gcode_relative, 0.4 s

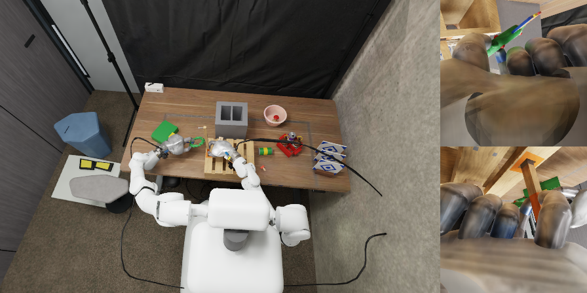R 459 141 146, -1 73 -69, -100 2 4, 11, tips -44 -159 215, -46 -192 218, -19 -163 136, 2 -167 131, 22 -172 125. L 503 250 118, 23 -71 -67, 80 -25 54, 10, tips -37 152 211, -41 189 216, -11 152 137, 10 155 132, 31 158 127. Camera -179 42 1379, 48 2 -88, 6 -100 1

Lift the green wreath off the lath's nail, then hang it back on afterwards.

T1 G91 G1 X-0.2 Y-0.1 Z-3.8 A0.0 B0.0 C0.0 S0.0
T2 G91 G1 X0.0 Y0.0 Z0.0 A0.0 B0.0 C0.0 S0.0
